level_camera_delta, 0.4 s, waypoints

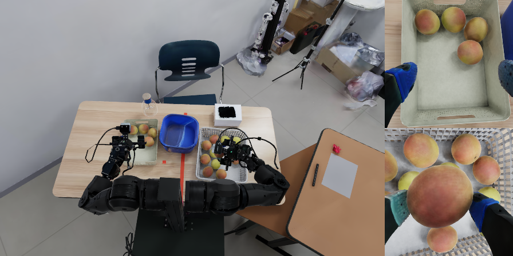R 159 1085 478, -43 83 37, 20 -31 93, 52. L -270 1039 534, 4 70 72, 100 -6 1, 79. Camera 1231, 2 87 49, 100 -2 0

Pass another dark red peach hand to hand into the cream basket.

R452498507509494515494 L547499481495518477494
